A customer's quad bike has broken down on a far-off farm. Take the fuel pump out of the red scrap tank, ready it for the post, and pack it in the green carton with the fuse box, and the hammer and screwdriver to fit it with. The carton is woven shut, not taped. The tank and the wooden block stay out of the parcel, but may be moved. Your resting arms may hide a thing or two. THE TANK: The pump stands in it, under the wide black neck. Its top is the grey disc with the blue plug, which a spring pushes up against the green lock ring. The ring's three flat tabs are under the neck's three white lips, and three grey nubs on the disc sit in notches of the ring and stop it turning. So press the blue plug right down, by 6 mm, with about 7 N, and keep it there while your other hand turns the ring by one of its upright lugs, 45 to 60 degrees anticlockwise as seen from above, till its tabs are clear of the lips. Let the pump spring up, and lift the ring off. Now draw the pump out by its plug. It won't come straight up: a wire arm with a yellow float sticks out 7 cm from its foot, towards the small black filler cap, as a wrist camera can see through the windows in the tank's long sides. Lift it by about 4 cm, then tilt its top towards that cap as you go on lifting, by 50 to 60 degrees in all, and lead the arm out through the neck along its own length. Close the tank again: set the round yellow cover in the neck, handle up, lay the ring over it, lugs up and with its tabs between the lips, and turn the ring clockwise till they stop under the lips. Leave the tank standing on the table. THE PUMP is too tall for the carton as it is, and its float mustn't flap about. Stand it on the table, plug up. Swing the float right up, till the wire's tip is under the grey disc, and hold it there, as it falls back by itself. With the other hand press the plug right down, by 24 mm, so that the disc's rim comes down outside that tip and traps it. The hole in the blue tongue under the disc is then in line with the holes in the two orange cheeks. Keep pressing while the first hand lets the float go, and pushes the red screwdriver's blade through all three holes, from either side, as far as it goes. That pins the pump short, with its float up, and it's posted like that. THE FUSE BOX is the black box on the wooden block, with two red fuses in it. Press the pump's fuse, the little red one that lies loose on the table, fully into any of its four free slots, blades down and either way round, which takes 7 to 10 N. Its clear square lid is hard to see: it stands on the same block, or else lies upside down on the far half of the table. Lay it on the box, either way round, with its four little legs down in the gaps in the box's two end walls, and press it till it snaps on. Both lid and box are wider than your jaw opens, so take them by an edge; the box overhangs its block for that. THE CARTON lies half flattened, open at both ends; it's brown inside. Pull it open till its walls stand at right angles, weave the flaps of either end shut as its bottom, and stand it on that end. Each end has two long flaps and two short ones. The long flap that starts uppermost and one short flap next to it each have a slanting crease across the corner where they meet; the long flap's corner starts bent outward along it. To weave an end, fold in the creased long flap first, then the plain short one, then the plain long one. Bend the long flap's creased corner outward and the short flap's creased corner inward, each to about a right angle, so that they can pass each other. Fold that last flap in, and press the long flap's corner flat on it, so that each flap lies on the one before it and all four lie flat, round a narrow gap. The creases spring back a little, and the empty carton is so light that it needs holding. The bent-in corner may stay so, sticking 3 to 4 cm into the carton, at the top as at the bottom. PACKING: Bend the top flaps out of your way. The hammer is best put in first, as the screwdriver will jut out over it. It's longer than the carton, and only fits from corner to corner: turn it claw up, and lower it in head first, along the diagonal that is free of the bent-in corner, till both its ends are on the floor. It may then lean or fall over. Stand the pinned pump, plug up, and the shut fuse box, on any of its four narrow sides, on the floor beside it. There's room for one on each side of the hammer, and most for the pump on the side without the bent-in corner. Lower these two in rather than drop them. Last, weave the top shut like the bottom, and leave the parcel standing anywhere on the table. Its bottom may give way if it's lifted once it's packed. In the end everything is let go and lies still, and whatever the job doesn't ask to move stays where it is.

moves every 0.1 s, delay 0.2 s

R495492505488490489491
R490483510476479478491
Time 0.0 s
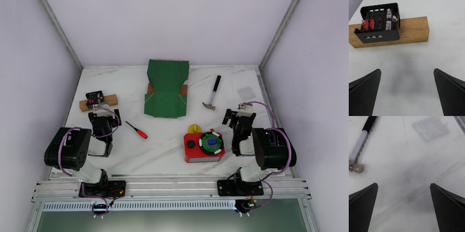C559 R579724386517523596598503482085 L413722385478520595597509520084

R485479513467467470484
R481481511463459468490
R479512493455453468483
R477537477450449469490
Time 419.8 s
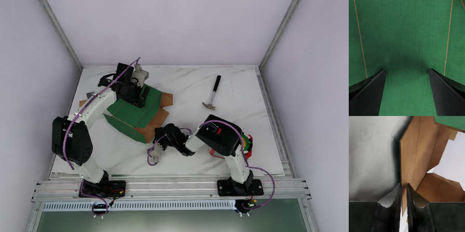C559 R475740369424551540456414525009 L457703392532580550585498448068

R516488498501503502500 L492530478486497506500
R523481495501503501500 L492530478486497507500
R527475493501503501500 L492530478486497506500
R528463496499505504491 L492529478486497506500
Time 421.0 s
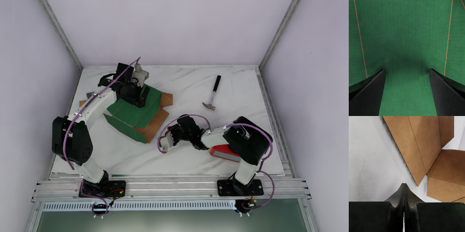C559 R491730369424554536477426563000 L457703392532581550585498448068

R498420548471524538500 L492530478486497506500
R500420547471524538500 L492529478487497506500
R501420547471524538500 L492530478487497506500
R503421547471524537500 L492530478486497506500
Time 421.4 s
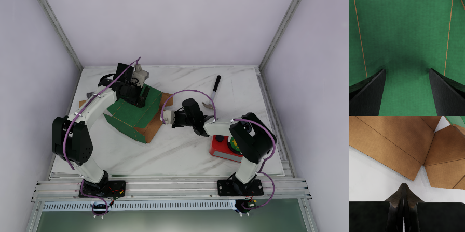C559 R492720379420547537513453587000 L457703392532581550585498448068

R503424547471524537500 L492530478486498506500
R501438537481518528500 L492530478486498506500
R500453526491512519500 L492530478487497506500
R499464517500507512500 L492530478487497506500
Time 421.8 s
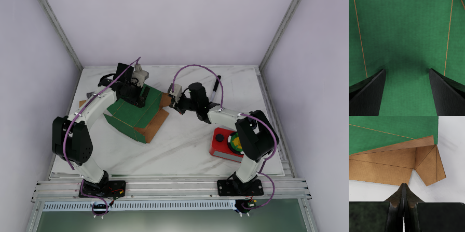C559 R493707390418537543543492590000 L457703392532581550585498448068

R499465517506505509500 L492530478487497506500
R499463520509504508500 L492530478486497506500
R500463521511504507500 L492530478486497506500
R500463521512504506500 L492530478487497506500
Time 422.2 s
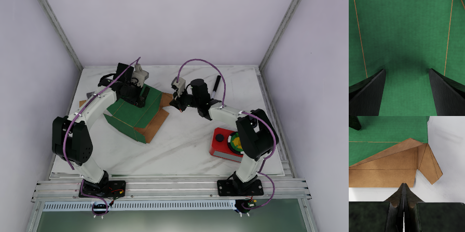C559 R494706390418537543549508587000 L457703392532581550585498448068

R500462521513504506500 L492530478487497506500
R500461522513504506500 L492530478487497506500
R500461522513504506500 L492530478487497506500
R500461522514504506500 L492530478486497506500
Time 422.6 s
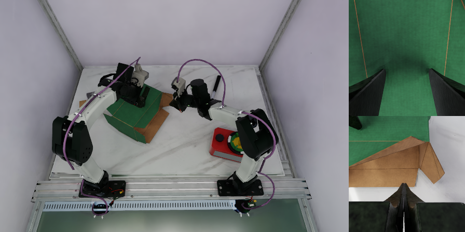C559 R494706390418538542549510587000 L457703392532581550585498448068

R500460523514504506500 L492530478486497506500
R500460523514504506500 L492530478486497506500
R500460523514504506500 L492529478487497506500
R500460523514504506500 L492530478487497506500
R500460523514504506500 L492530478487497506500
R500460523514504506500 L492530478486498506500
R499462521514503506500 L492530478486498506500
R499465519513503506500 L492530478486498506500
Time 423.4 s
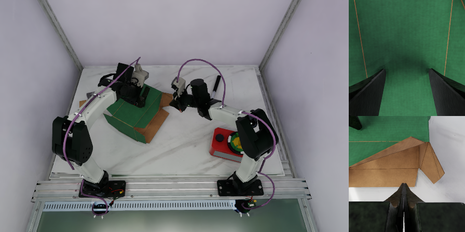C559 R494706390418538542549510587000 L457703392532581550585498448068

R499465518513503506500 L492529478487497506500
R499465518513503506500 L492530478487497506500
R499465518513503506500 L492530478487497506500
R499466518513503506500 L492530478487497506500
R499466518513503506500 L492530478487497506500
R499467518512503505500 L492530478486497506500
R500469516511503505500 L492530478486497506500
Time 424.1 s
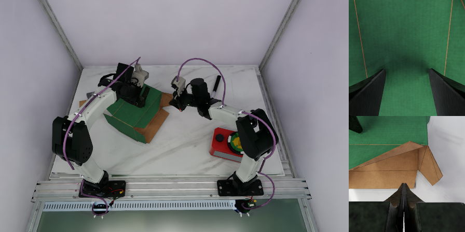C559 R493705391417536543549509587000 L457703392532581550585498448068

R500470516511503505500 L492530478487497506500
R501472515510503504500 L492530478487497506500
R501472515510503504500 L492530478487497506500
R501473515510503504500 L492530478486497506500
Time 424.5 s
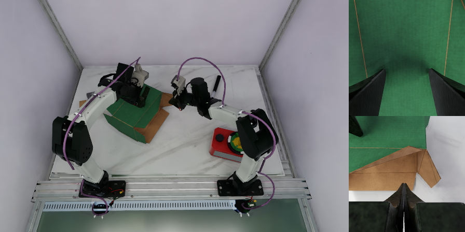C559 R493703391417535543549508587000 L457703392532581550585498448068

R490467517510503504500 L493530478486498506500
R480461520510504504500 L492530478486498506500
R471461521510504504500 L492530478487497506500
R468470519507504503500 L492530478487497506500
R473486514505505501500 L492530478487497506500
R479494513503505501500 L492530478487497506500
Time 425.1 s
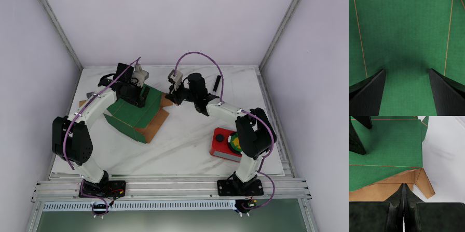C559 R487696395416530545548505588000 L457703392532581550585498448068

R487493512504505501500 L492530478486497506500
R492488511505505502500 L492530478486497506500
R495487509505504502500 L492530478486498506500
R496486509505504503500 L493529478487498506500
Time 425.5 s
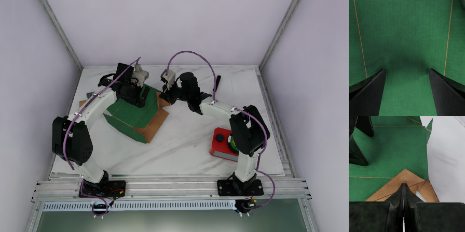C559 R481697396417532545549505587000 L456703392532581550585499448068

R507480506505503503500 L493529478487498506500
R518473504505503502500 L493530478487498506500
R516473489504503501500 L493529478487498506500
R512473473504502500500 L493529478487498506500
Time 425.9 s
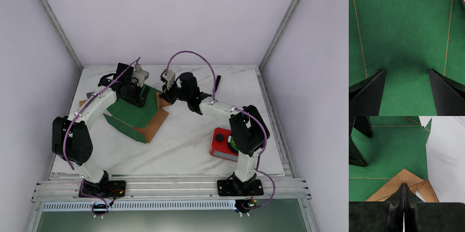C559 R481697396417532546550505587000 L456703392532581550585499448068

R506472461505502500500 L493530478486498506500
R501475457505502500500 L493530478487498506500
R500481470505503500500 L492529478487498506500
R502486476504505500500 L493529478487498506500
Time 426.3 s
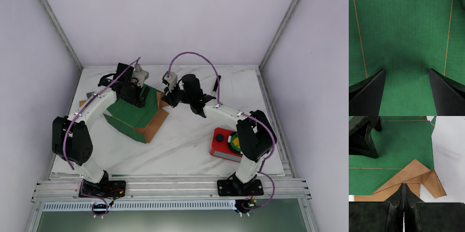C559 R484694388417534545549505587000 L456703392532581550585499448068

R505490482503506499500 L493530478487498506500
R506491480503506499500 L493530478487498506500
R505486486504506500500 L492529478487498506500
R505484488504506501500 L492529478487498506500
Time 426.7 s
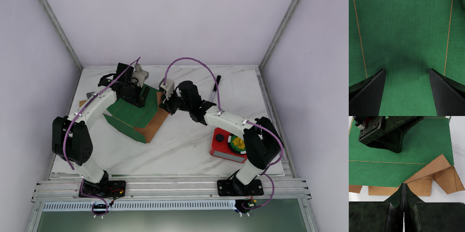C559 R482693378418537543548504588000 L456703392532581550585499448068

R506485493504506502500 L493529478487498506500
R506487492504506502500 L493529478487498506500
R505488492504505502500 L493530478486498506500
R505487494505505502500 L492529478487498506500
